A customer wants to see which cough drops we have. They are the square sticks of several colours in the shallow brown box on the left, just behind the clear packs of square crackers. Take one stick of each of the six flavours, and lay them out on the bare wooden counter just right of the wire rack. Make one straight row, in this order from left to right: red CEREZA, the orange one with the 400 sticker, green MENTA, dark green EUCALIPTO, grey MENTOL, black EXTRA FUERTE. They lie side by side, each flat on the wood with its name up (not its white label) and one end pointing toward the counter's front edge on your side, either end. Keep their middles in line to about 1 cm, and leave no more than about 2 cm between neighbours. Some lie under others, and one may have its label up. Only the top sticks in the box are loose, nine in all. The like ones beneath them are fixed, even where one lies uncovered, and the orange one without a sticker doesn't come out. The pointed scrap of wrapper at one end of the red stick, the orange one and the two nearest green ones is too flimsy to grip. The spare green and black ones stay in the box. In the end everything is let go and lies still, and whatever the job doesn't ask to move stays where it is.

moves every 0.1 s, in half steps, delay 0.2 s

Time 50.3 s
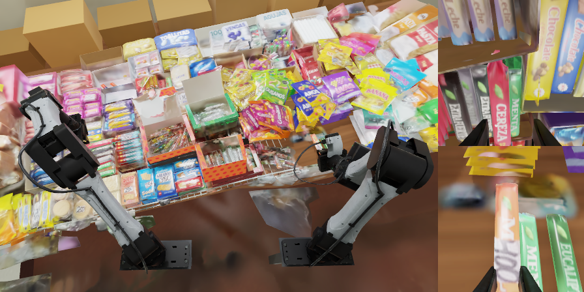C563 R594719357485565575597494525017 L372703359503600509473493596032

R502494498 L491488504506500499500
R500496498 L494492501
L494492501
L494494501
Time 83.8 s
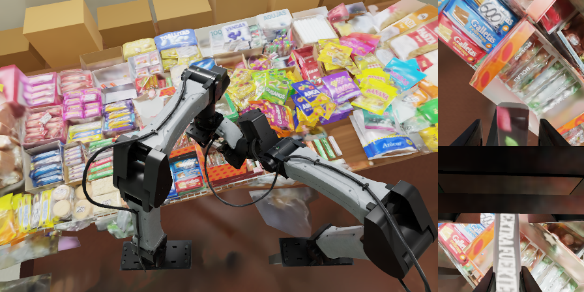C563 R496668335437569537551500586017 L485668339496599491549510587040

R644500499521504498490 L414462501508498483500
R651494523531506499490 L392470478506496483500
R644492532535504500490 L389470463505494485500
R651484548539512498490 L387474463507484489500
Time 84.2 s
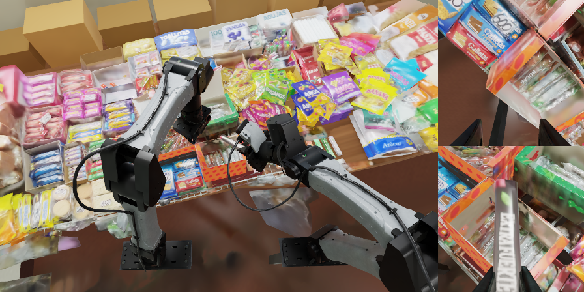C563 R519667336442566548558492581017 L473661339502599490546508588040

R659482558540522497490 L385482466506472493500
R672482557536530494490 L419490476505478495500
R679486554532534493490 L460496485505490497500
R670520536518532494490 L490500490
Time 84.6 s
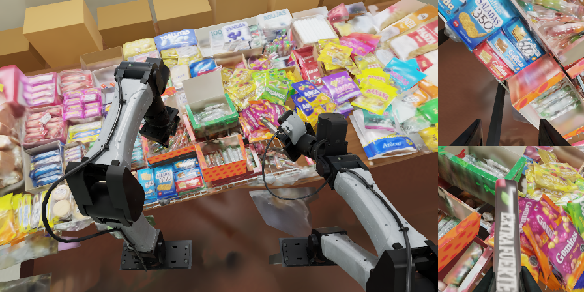C563 R549662349455552572572474564017 L455658335507599493533504594040

R660560517503528497490 L493500492
R646596508489524504490 L493498492
R636608508484520507490 L493498494
R619622508479516512490 L493498496
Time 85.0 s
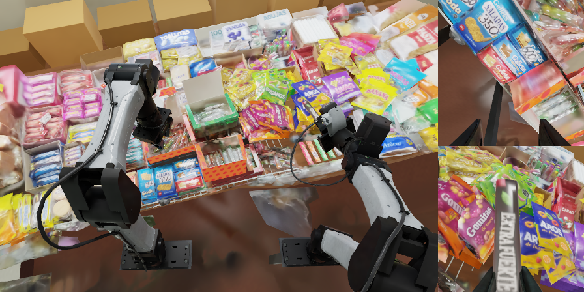C563 R580666357477546585584466542017 L455658334508599493534504594040

R612618511480514514490 L495498497
R603614515482510516490 L497500497
R595616513482510518490
R587618513484508519490
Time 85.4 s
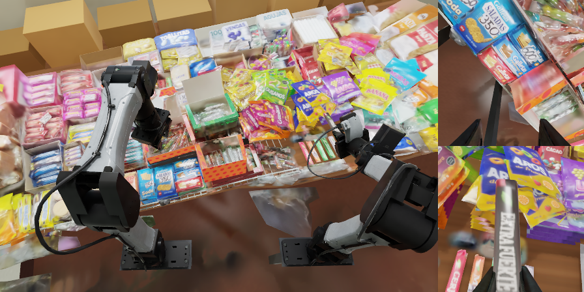C563 R601689359484558580591478534017 L454657333509599494534503594040

R587616513485510519490
R594606521491510514490
R599602526493510513490
R566562517498504508490
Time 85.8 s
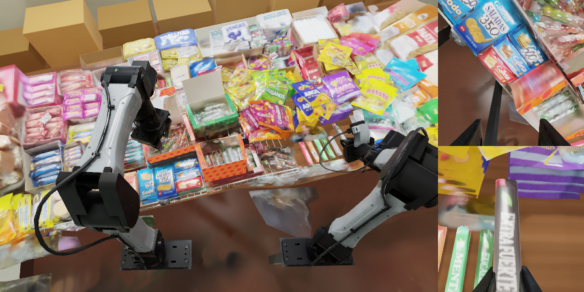C563 R616711362484566574596492528017 L454658333509599494534502594040

R530526505
R503502497503496505490
R499498496503496505490
R497502493503496505490
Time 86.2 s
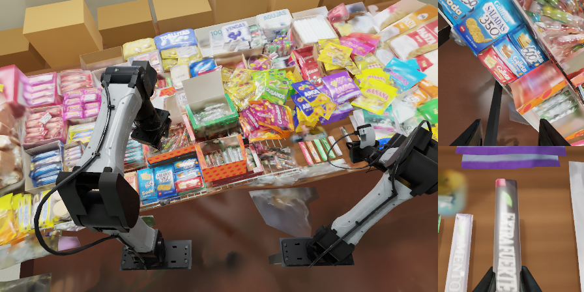C563 R625718365486567573597493524017 L454658333509599494534502594040

R497502493503496505490
R497502493
R499504496
R498504498
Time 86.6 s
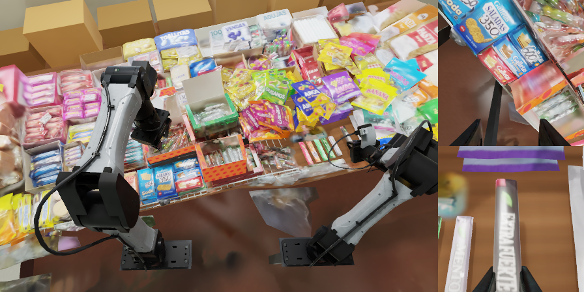C563 R625718365485565574596494526017 L454658333509599494534502594040

hold
hold
hold
hold
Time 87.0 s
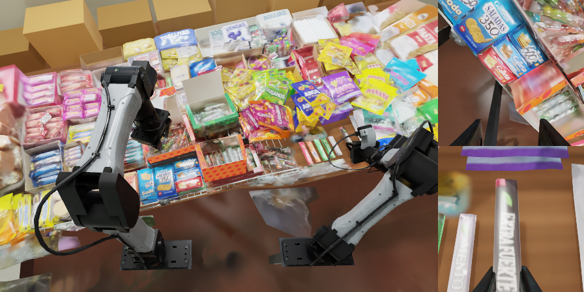C563 R624718364483565574596495526017 L454658333509599494534502594040

R497520493495502503490
R492540488492504507490
R489550485490504508490
R487546485490504508490
R494528490493504505490
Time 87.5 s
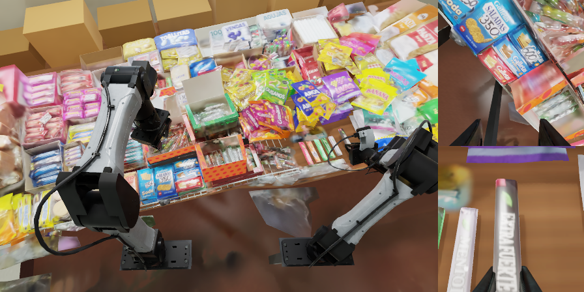C563 R623723363481567572596499526017 L454658333509599494534502594040

R497516493
R500508498
R500508498
R500508498
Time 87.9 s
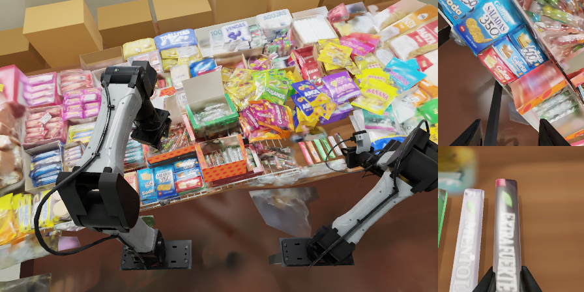C563 R622726362480568571596501526017 L454658333509599494534502594040

R502506498
R502506498
R502504498
R502504498
R500504498
R500504500498500500514
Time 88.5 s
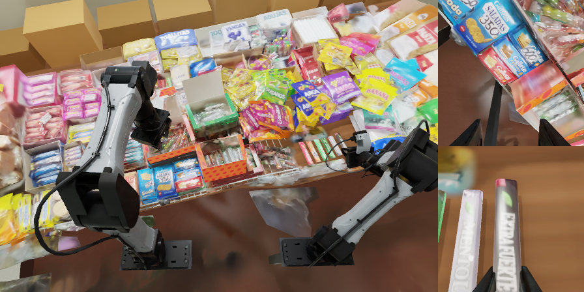C563 R622726362480568571597502526017 L454658333509599494534502594040

R498504500498500500508
R498490508501498496505
R499476514504498493500
R503446523510496490500
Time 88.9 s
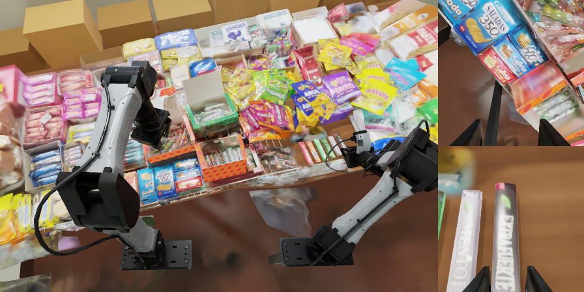C563 R622726362480568571597501525025 L454658333509599494534502594040

R513418532516496485500
R508386526516496485500
R502362521513496487500
R479362493498498491507
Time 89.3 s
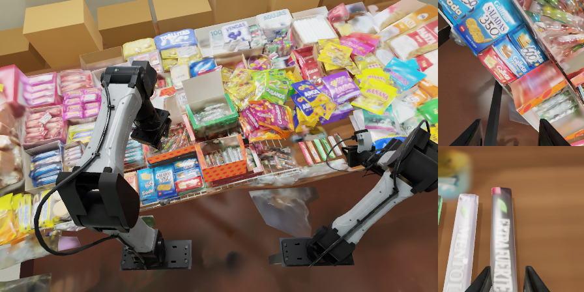C563 R624722363482567572597498525025 L454658333509599494534502594040

R458376466485498495507
R446390449477498493511
R447398445477496491507
R447404441476496489510
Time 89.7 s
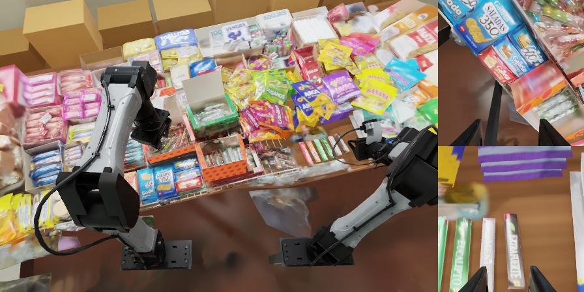C563 R619703358482573566597502524035 L454658333509599494534502594040

R446406439476496489507
R466432462487496487500
R486456489499496485500
R494478499502496490500
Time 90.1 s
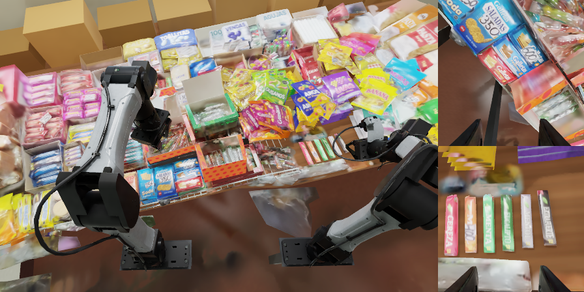C563 R611690348482583553597506524044 L454658333509599494534502594040

R490484498501494494500
R488482499503494495500
R487482501503494495500
R489482502505494495500
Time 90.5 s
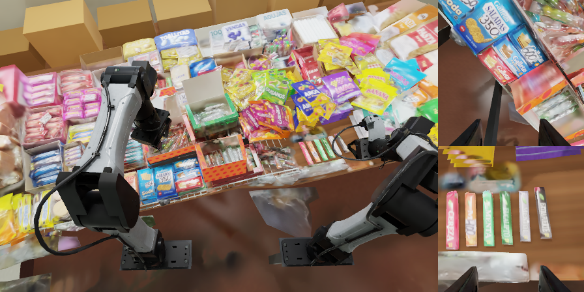C563 R612690348485584553597503523044 L454658333509599494534502594040

R492488498
R495498497
R495504497
R497504497
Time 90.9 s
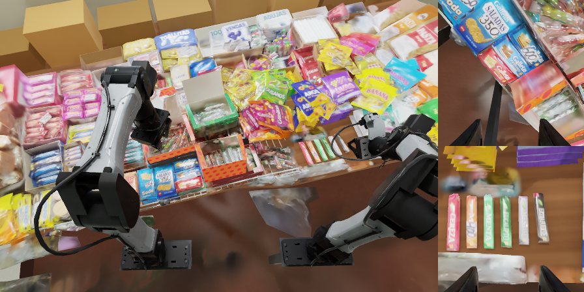C563 R611687348486583554597500525044 L454658333509599494534502594040

hold
hold
hold
hold
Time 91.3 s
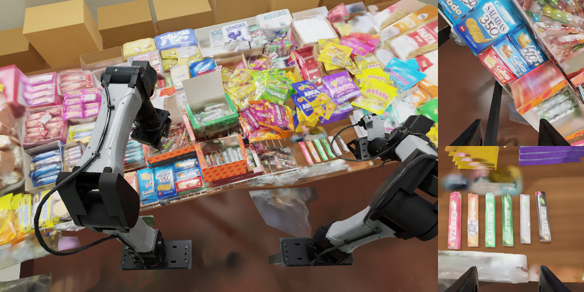C563 R611688348485583554597500526044 L454658333509599494534502594040

hold
hold
hold
hold
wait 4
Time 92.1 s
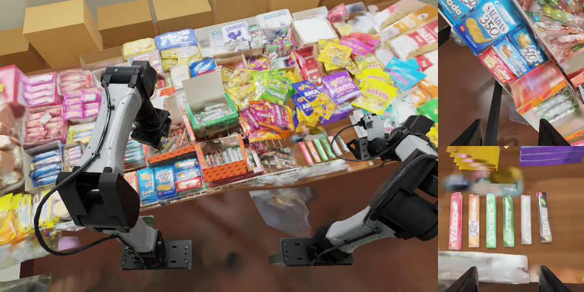C563 R611688348485583554597501526044 L454658333509599494534502594040

hold
hold
hold
hold
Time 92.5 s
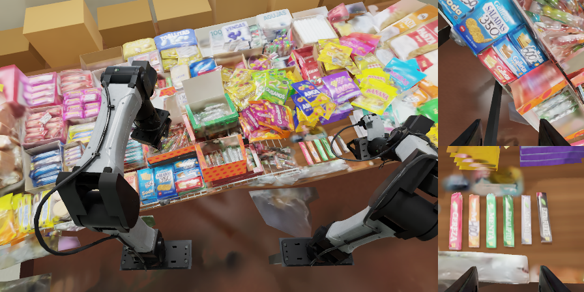C563 R611688348485583554597501526044 L454658333509599494534502594040

done
